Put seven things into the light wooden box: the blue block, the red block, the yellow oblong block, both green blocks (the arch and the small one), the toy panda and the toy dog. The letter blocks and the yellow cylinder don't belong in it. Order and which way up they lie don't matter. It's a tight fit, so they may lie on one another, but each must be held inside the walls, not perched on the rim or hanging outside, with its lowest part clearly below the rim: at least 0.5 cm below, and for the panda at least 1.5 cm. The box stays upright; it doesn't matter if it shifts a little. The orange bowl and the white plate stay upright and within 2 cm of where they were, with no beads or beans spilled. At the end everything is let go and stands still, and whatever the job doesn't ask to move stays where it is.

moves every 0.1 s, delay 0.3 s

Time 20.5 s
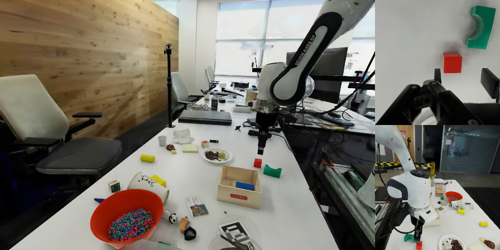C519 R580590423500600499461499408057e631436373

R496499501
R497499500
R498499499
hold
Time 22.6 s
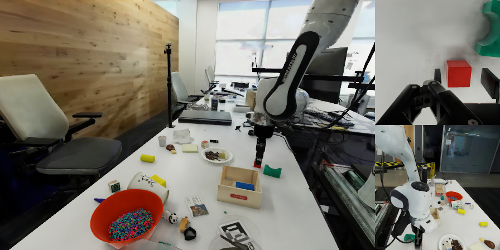C519 R579603423501600499461499408057e619441380

R499501502
R499500502
R499500501501499501460
R500500500501499500460
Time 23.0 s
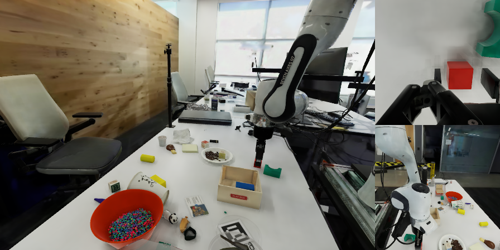C519 R579604423501600499461499408057e618442381

R500501499500499500460
R501501499500499500460
R501500499500499500465
R501500499500500500471
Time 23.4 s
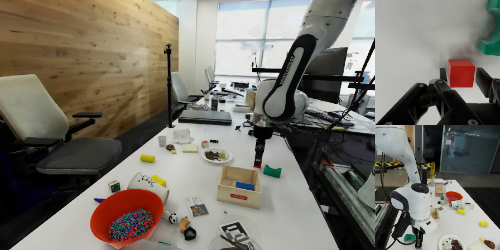C519 R579604424500600499461499408035e619442381

R501500499500500500471
R501500499500500500471
hold
hold
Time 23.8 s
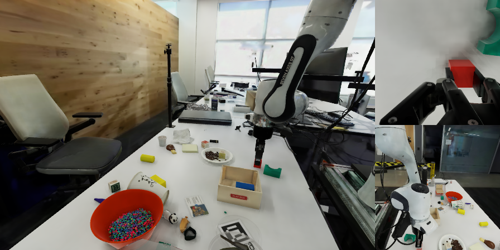C519 R579604424500600499462499408029e619442381

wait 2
R502495499
R503490498
R503483497
R502477496
R494465488500499499490
R487456479
R473449464499499499490
R464446454499498499490
R463454452
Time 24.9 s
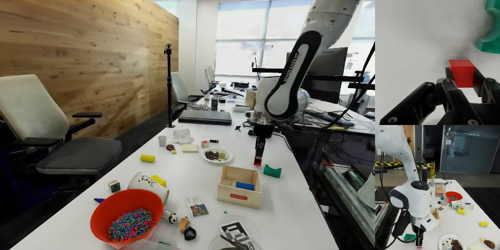C519 R577599423500600500464500407029e623440378

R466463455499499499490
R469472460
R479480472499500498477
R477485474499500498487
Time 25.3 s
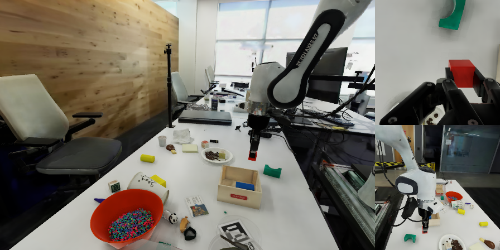C519 R565587410499600500468500405023e629436369

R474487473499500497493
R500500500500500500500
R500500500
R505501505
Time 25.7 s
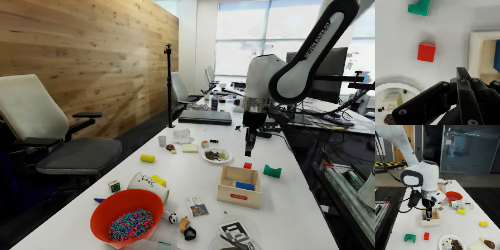C519 R558583402498600500469499405000e631435366

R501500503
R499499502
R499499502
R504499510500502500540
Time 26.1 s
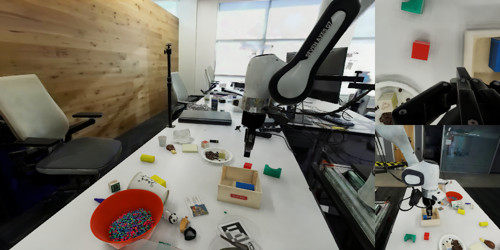C519 R558584401498600500469499405000e631435366

R508500518500505500540
R513503526500508499540
R514506528500509499540
R513507526500508499536
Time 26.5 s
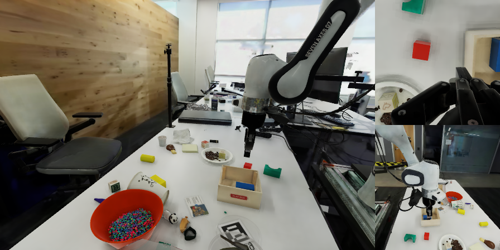C519 R559584403498600500468499405011e631435366

R510507523500507499527
R506505517500505499518
R503506512500504499509
R500507510500504499500
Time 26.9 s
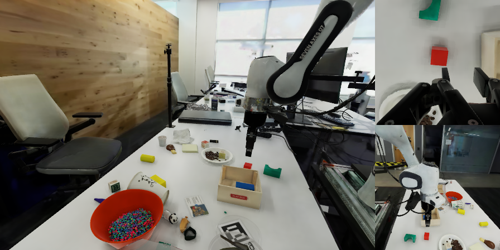C519 R563585410499600500460500408048e630435368

R498508509500504500500
R498509509500504500500
R498509508499505500500
R498509508499505499500
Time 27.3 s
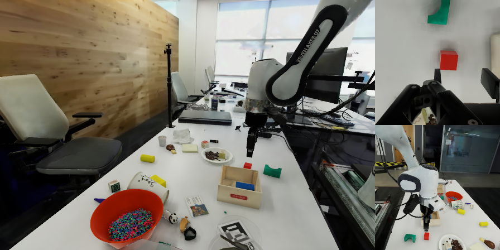C519 R565587412499600500458500409057e629436370

R497507507499505499500
R495504506499504500500
R495502505500504500500
R495500504500503500500
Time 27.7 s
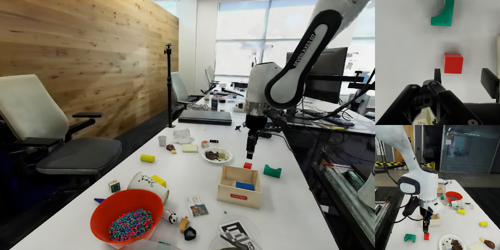C519 R566590414500600500456500410057e627437371

R495499503500503500500
R495499503
R496499502
R498500501
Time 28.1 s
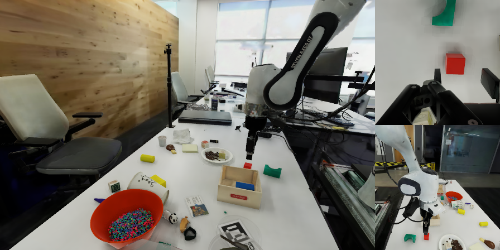C519 R566591414500600500455500411057e626437372

hold
R499500498
R500500497
R500500497
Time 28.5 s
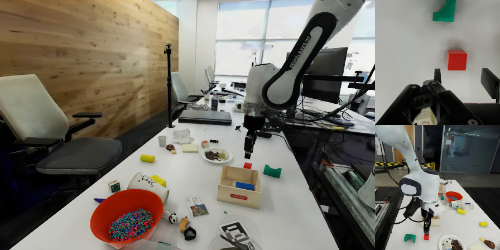C519 R565591416500600500453500412057e625437372

R500499498
hold
hold
hold
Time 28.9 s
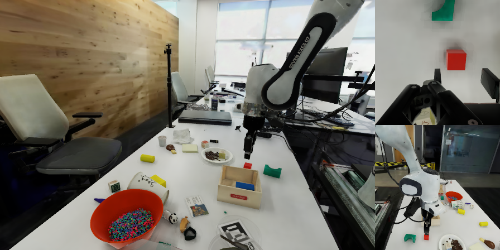C519 R565591415500600500453500412057e625437372

hold
hold
hold
hold
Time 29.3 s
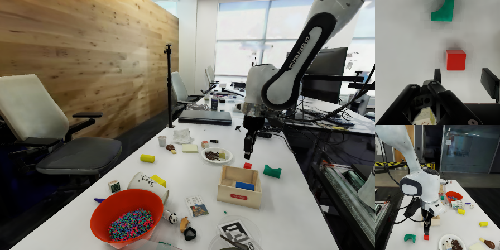C519 R565591415500600500453500412057e625437372

hold
R501506499
R500513499
R500519499
R499524500
R497525502
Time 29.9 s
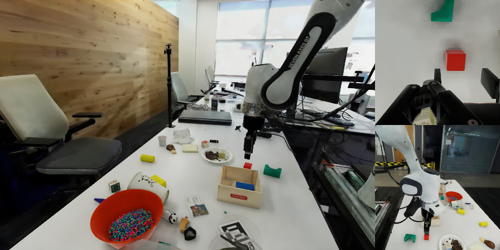C519 R565591415500600499452500412057e624438373

R496525503501498502500
R495523503501498502500
R494521503501498502500
R494517504502498503500
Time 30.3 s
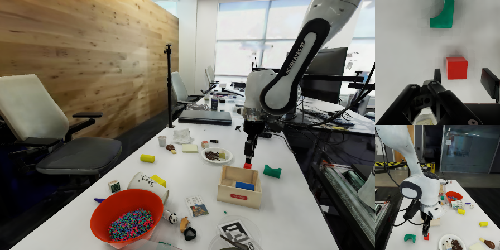C519 R566596414502600498451499413057e620440374

R495515504502498503500
R496513504501498503500
R496511503501498502500
R496508504501498502500
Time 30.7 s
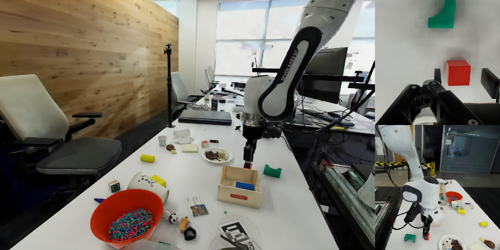C519 R566601414502600498451499413057e616442376

R496506504502498503500
R496505504502498503500
R497504504502498503500
R498504503501498502460
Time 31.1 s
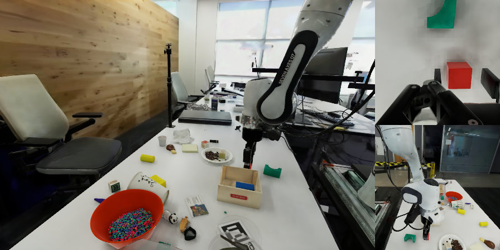C519 R566603414502600498451499413057e615443377

R499504502501498502460
R500503502501499501460
R501501501500499501460
R501500500500500500465
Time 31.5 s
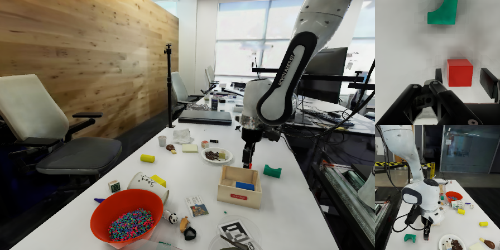C519 R565603415501600499453499412044e614443378

R501499499500500500471
R501499499500500500471
R501499499500500500471
hold
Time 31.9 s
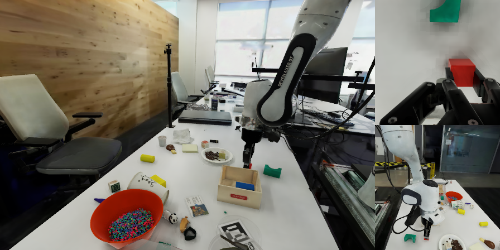C519 R564604415500600499453499412029e614444379

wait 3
R502494498
R503489498
R503483497
R503476497
R499463493500497500490
R496451488499495499490
R486443475499493498490
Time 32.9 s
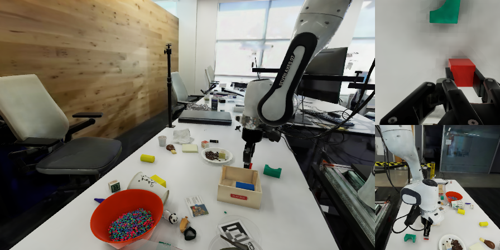C519 R564602415499600500453499412029e616442377

R477439463500492498490
R472451457500492498490
R471466456500494498490
R472479459500495498490
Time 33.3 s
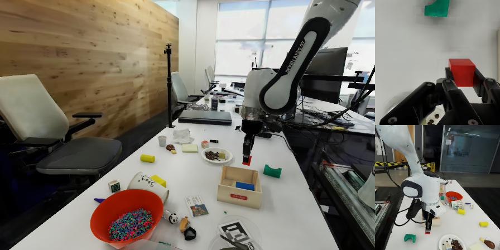C519 R560590411498600499459499409029e623438372

R480489472500497497490
R478494474500497496490
R477497476501497496490
R475498476501497496490
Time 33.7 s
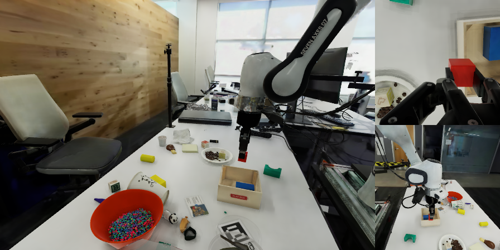C519 R551582397497600499466498406029e629435365

R477500478501498496490
R481501483500499496490
R485504488500499496490
R487506491500499496490
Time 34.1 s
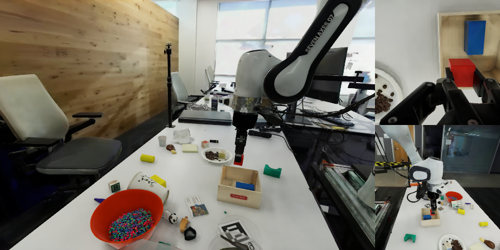C519 R545581390497600499470498405029e627436364

R489506493501500497490
R489506493501500497490
R489505494501500497490
R488505494
